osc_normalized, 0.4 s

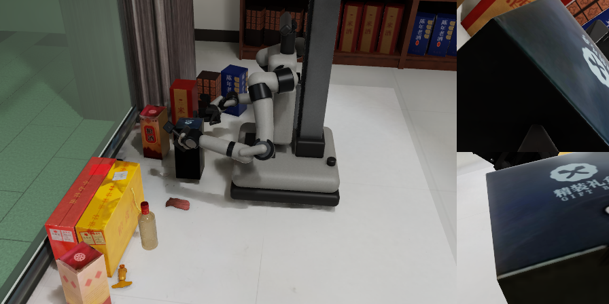R 406 -37 271, 26 96 -7, 94 -27 -21, 90. L 461 90 282, 17 -94 -30, -61 -34 72, 0. Base. Camera 82 1804 1379, 9 -82 -56, -99 -11 0

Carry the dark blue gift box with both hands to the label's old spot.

[-0.189, 0.304, -0.015, 0.003, 0.021, 0.210, -0.99, -0.278, 0.344, -0.027, 0.012, 0.011, 0.182, 1.00, 0.000, 0.000, 0.000]
